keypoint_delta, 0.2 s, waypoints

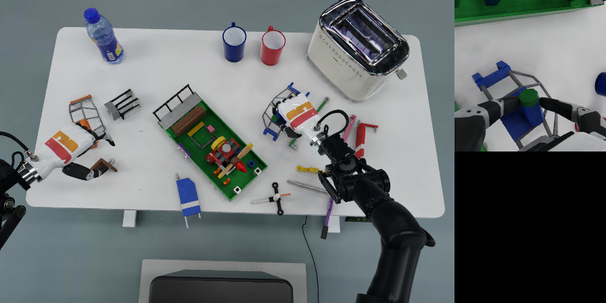R 136 918 379, -42 85 31, -42 -49 76, 18, tips -8 111 203, -9 154 206, -16 119 145, -37 123 145, -55 128 144. L -289 799 232, 55 84 -2, 39 -23 89, 54, tips -16 108 186, -13 188 188, 1 134 131, 21 141 129, 39 150 128. Camera 1023, 0 96 29, 100 0 0

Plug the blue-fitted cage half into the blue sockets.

R502475500476487501495507475i500500500m500500500 L500500500502499505497501495t500500500i500500500
